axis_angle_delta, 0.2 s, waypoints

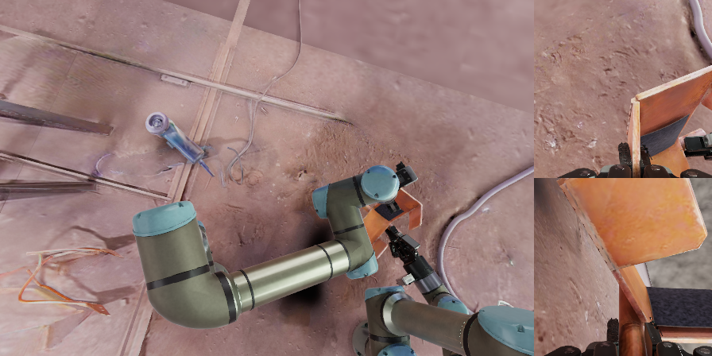R 374 -239 81, 65 75 -11, 29 -10 95, 21. L 449 -136 242, 16 -34 -93, -70 -70 14, 6. Camera 206 158 1239, 17 6 -98, 32 -95 0

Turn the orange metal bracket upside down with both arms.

right position: 0.0 -0.2 0.9; rotation: -0.33 -0.94 -0.04 11.0; gripper: 0.0
left position: -3.3 1.0 1.1; rotation: 0.71 -0.68 -0.20 5.0; gripper: 0.0
